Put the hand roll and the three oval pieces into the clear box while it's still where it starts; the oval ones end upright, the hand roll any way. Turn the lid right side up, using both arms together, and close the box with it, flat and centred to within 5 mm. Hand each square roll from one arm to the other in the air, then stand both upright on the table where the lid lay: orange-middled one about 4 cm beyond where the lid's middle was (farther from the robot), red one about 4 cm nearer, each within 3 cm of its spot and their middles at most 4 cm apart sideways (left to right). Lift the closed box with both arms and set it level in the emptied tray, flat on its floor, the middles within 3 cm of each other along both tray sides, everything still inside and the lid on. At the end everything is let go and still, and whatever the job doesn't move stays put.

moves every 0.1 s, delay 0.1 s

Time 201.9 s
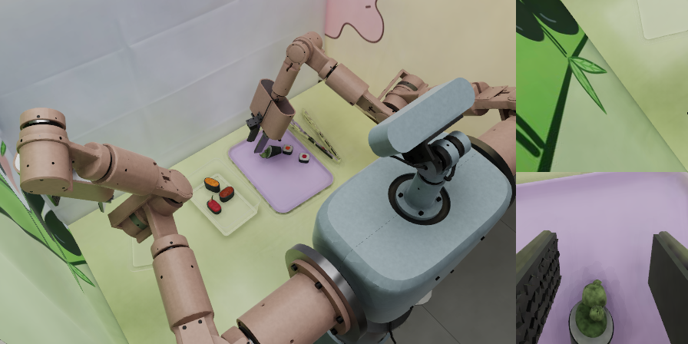C555 R494780468467593484453499588040e581725452 L408705372482596520598519496082e457685367

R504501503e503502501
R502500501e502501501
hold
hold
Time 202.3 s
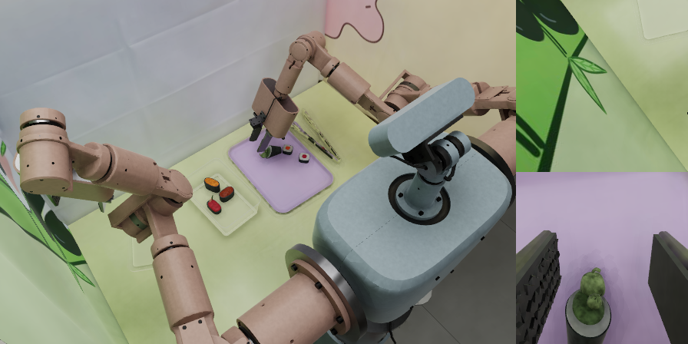C555 R495780469467593482451500587040e582726452 L408705372482596520598519496082e457685367

hold
hold
Re501501500
Re501501500
Re501501499
Re501501499
hold
hold
hold
hold
Re501501500
Re501501500
Re501501500
Re501501500
hold
hold
hold
hold
Re501501500
Re501501500
Re501501499
Re501501499
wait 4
R505499501500502501500e504507497
R519499505500506501500e511521490
R534501509500511500500e516530484
R533504509500510499500e514526485
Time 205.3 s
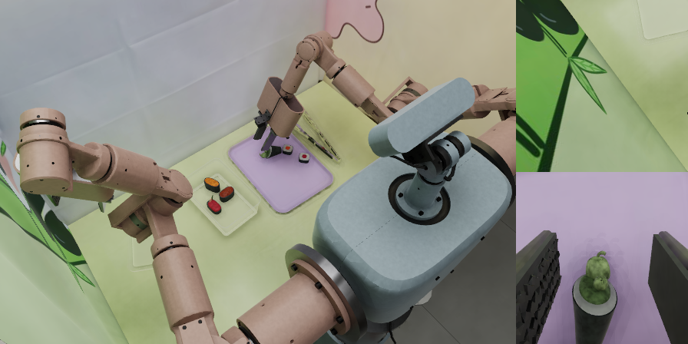C555 R502779471465592485458499591040e584731450 L408705372482596520598519496082e457685367

R517504504500505500500e507513492
R504502500
hold
hold
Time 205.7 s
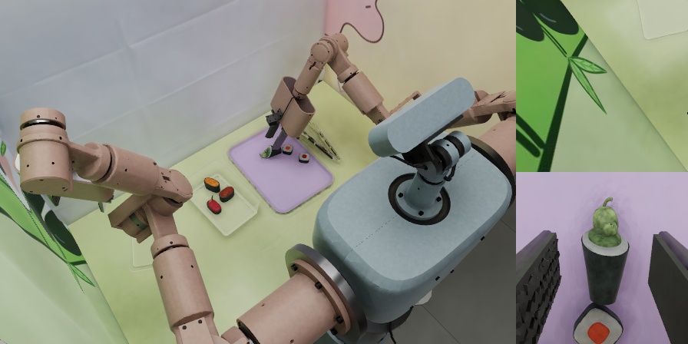C555 R507780472465593487462499592040e587736447 L408705372482596520598519496082e457685367

hold
R499512501500501500500e502504497
R499537501500503500500e507513490
R501543499499504499500e509515487
R502525497e505509492
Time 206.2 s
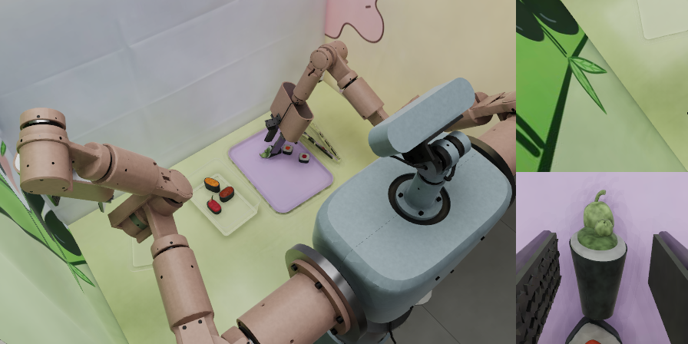C555 R507791472465593487466500594040e588738445 L408705372482596520598519496082e457685367

R500506498
hold
hold
hold
R500500500500500501479
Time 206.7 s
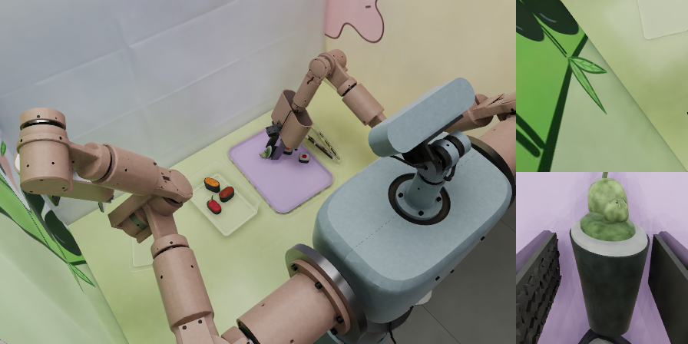C555 R507793472465593487466501594040e589740444 L408705372482596520598519496082e457685367

R500500500500500500479
R500500500500500500490
R500500500500500500493
R500501500500500500493
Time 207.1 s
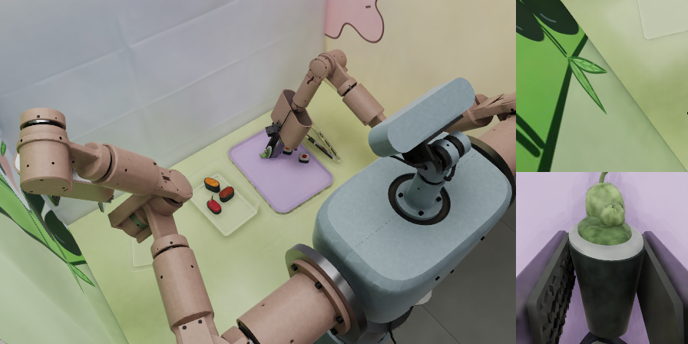C555 R507793472465593487466500594026e589740444 L408705372482596520598519496082e457685367

R500500500500500500493
R500494500
R500488500
R500491501
R500497501
hold
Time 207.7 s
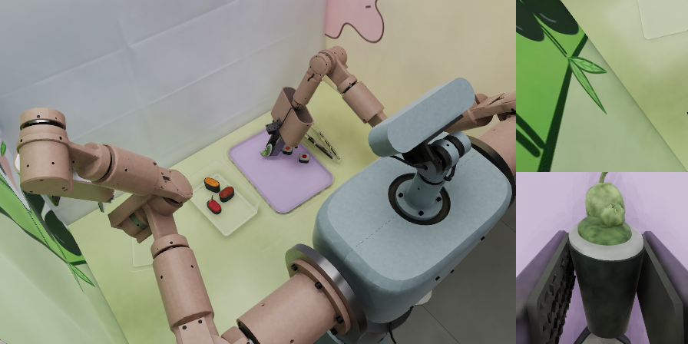C555 R507790472465593487465500594026e588738445 L408705372482596520598519496082e457685367

hold
R489481492500498501490e493492504
R470439475499494503490e477472512
R462408462499490504504e466455517
R472420468501490503500e471459514
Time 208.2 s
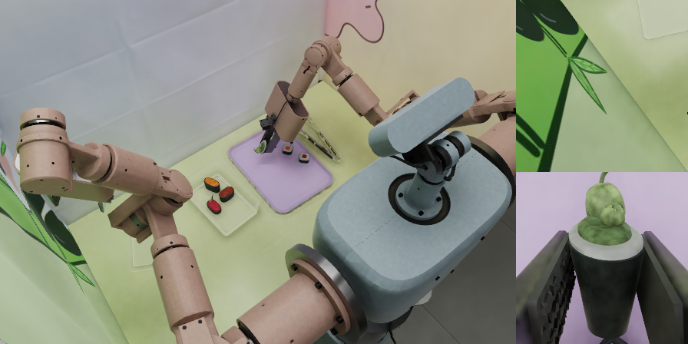C555 R498770463463591483460501591026e583732447 L408705372482596520598519496082e457685367

R488461485502495501490e486479507
R497491497
R500500500500500500504
hold
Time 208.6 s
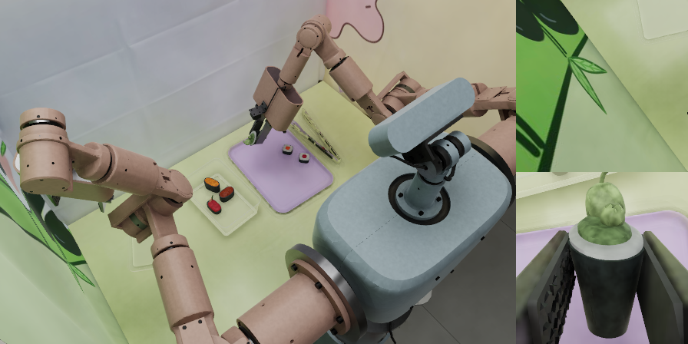C555 R495760459463591483455499589026e578724450 L408705372482596520598519496082e457685367

R500500500500500500490
hold
R500500500500500500504
R496501495500498500500e500499500
